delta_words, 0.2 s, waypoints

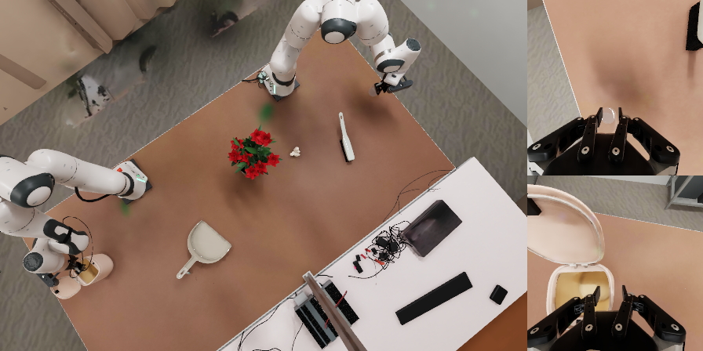R -935 1356 -258, -18 96 -20, -75 0 66, 50. L 657 1362 666, 5 99 -13, -95 1 -30, 37. Camera 1472, 0 99 14, 100 0 0

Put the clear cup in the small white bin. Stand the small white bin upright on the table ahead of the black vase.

R right 0 close 1 L left 24 up 8 away 27 tipaway 1 cw 1 tipleft 1 open 1
